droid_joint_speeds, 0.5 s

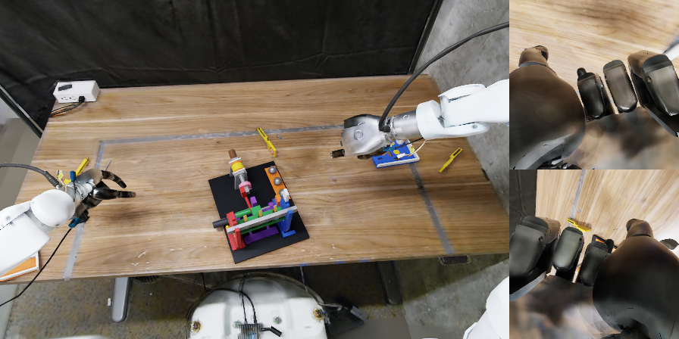R joints 15 -87 -71 -114 -61 50 -4, 499 -258 207, 38 -18 -91, -32 -94 5, 31, tips -19 -145 239, -18 -186 240, 3 -143 142, 23 -147 143, 40 -148 124. L joints 78 86 0 -121 -38 37 3, 505 341 108, 7 -54 -84, 71 62 -34, 49, tips -48 138 234, -47 196 234, -19 151 138, 1 153 133, 18 163 120. Camera 34 36 875, 55 -5 -83, -10 -100 0

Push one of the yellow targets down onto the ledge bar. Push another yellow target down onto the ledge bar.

[-1.78, -0.01, 1.92, 0.23, -0.08, 0.10, -0.03, 0.69, 0.000, 0.000, 0.000, 0.000, 0.000, 0.000, 0.000, 0.000, 0.000, 0.000, 0.000, 0.000, 0.000, 0.000, 0.000, 0.14, -0.34, -0.19, 0.16, 0.41, -0.02, -0.07, 0.45, 0.000, 0.000, 0.000, 0.000, 0.000, 0.000, 0.000, 0.000, 0.000, 0.000, 0.000, 0.000, 0.000, 0.000, 0.000]
